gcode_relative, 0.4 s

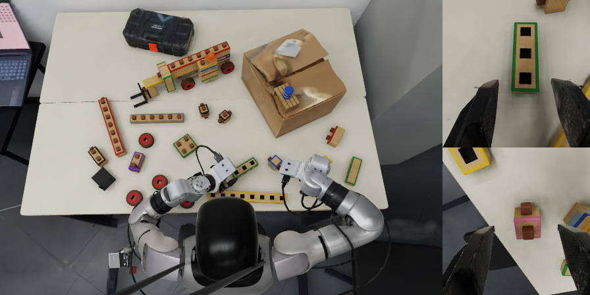R 210 -255 75, -6 -6 -100, 91 -40 -3, 55. L 258 -23 56, 41 -64 -65, -84 -53 -1, 45. Camera 14 3 1034, 32 0 -95, -2 -100 -1

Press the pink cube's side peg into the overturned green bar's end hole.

T1 G91 G1 X-6.2 Y-6.0 Z-11.6 A-4.7 B2.0 C3.6 S55.8
T2 G91 G1 X0.0 Y0.0 Z0.0 A0.0 B0.0 C0.0 S46.7
